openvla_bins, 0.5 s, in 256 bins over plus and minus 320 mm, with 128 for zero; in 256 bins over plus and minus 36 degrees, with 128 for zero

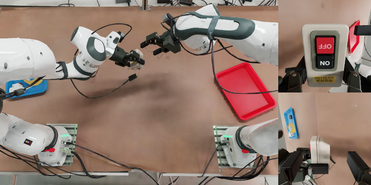R 46 -226 878, -69 21 69, 72 23 66, 83. L -5 -154 911, 71 23 67, 70 -21 -68, 57. Camera 1033, -2 -31 -95

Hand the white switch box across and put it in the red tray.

128 128 128 128 128 128 255 128 128 128 128 128 128 52
